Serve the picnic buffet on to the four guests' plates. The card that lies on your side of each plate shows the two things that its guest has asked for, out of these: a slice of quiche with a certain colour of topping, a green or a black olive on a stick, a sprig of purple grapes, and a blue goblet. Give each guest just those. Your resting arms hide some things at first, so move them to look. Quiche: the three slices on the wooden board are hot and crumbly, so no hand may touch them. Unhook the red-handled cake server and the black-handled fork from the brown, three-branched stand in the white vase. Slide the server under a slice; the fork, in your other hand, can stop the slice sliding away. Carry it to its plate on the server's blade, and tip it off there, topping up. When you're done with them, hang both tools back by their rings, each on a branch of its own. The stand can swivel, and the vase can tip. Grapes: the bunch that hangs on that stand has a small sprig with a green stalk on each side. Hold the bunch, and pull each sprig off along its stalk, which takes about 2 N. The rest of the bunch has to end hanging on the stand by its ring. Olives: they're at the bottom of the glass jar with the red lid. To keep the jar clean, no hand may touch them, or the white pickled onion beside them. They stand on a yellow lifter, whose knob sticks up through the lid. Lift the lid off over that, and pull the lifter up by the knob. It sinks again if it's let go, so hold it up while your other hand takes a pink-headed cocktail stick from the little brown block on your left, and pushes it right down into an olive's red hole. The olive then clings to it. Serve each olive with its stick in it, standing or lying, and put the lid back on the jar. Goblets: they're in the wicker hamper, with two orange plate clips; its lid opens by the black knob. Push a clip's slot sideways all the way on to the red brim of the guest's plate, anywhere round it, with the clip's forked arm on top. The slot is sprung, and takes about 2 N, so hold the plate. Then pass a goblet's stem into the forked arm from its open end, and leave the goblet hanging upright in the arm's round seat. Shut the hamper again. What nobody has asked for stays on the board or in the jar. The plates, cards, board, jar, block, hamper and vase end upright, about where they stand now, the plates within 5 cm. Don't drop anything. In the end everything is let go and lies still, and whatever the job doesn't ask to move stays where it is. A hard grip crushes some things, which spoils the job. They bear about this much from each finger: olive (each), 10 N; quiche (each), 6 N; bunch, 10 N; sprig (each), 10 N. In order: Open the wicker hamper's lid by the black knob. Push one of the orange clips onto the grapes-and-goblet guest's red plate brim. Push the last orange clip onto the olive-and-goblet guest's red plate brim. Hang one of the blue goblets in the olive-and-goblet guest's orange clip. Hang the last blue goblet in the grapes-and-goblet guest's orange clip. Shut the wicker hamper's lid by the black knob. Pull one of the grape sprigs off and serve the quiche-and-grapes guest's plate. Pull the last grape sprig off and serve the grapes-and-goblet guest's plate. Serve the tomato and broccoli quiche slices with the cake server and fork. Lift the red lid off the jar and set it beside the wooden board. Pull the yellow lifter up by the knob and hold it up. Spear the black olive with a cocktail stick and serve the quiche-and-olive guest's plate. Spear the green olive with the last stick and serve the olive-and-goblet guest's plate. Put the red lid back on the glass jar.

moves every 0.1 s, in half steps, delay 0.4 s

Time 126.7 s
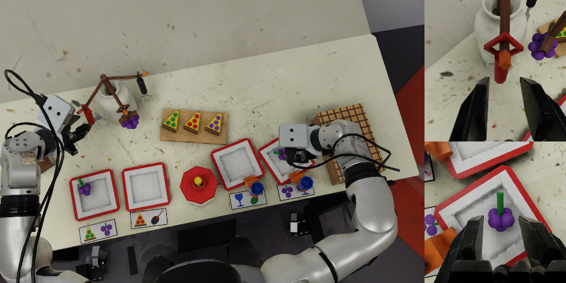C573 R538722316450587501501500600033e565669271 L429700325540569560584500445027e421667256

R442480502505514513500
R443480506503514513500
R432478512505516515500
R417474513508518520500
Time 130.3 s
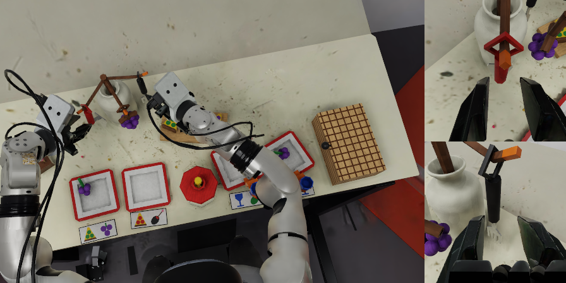C573 R462703346429538559565502576031e527683289 L429700325540569560584500445027e421667256

R489490495
R493494496
R497496497
hold
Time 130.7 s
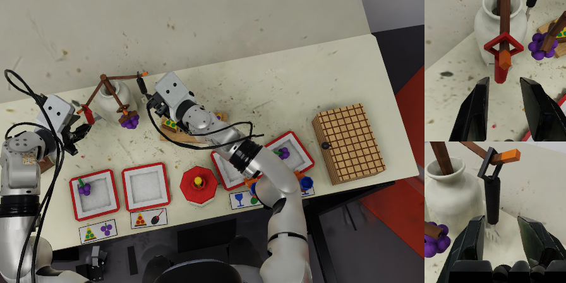C573 R461702346429538559564501576031e527683289 L429700325540569560584500445027e421667256

hold
hold
hold
R495504503 L502504502
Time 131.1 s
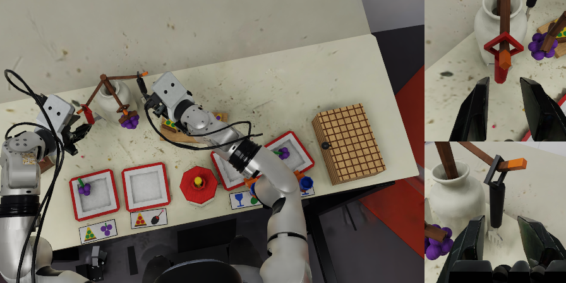C573 R460701346428537559564500577031e527683289 L429700325540569560584500445027e421667256

R492506507500498502500 L503508507
R488508510 L504512511498502500500
R490508510 L502514511
R488510510 L502514511500502502500
R490510510502498500500 L502514509
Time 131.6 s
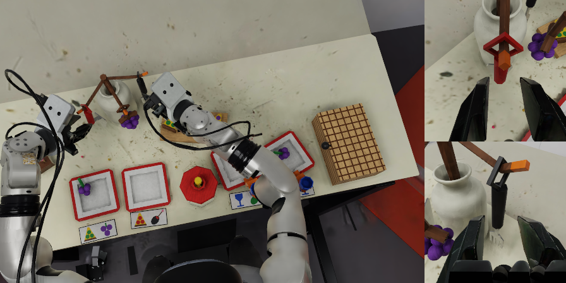C573 R460701346428537559563500578031e526683289 L430700326540569560583500445027e421668256

R490510510 L504514511500504502500
R492510510 L504514511
R490510510 L502514511
R490510510500498500500 L500512508500502502500
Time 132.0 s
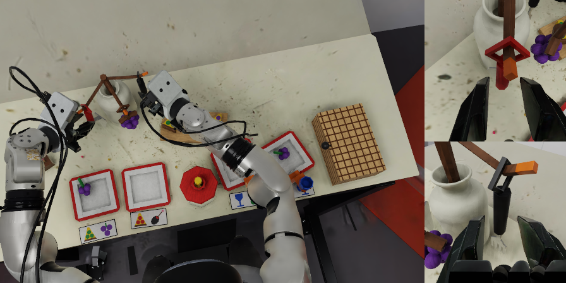C573 R457702347427537558562501578031e523683289 L430703328540570559583499445027e422669258

R490510510 L502512509
R492510507 L502510509
R497508503 L501506504
R502504502
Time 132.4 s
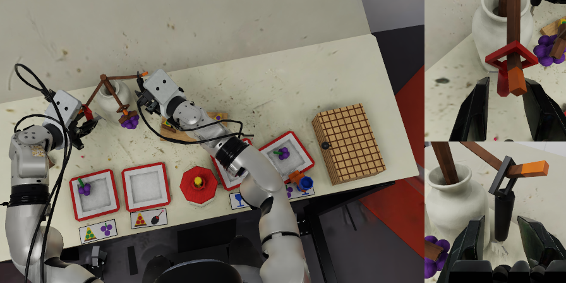C573 R455703348426536557561501579031e519682289 L431705330541570559583499444027e424670261

hold
hold
hold
R498502500500498500469 L500500500500502500472
